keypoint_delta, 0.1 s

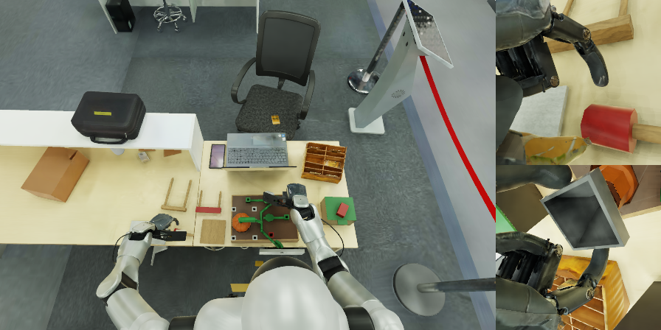R 183 1169 428, -1 100 4, 3 -4 100, 54, tips 25 102 129, 19 163 137, 2 107 74, -20 110 78, -39 109 74. L -365 1251 296, 15 96 -23, -12 -22 -97, 48, tips 55 -104 119, 62 -159 129, 28 -105 68, 7 -114 72, -12 -119 68. Camera 1291, -1 89 46, 100 1 0

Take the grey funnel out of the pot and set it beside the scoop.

R500477500502499544500502453m500500500r500500500 L500500500499499496501501505t500500500i500500500
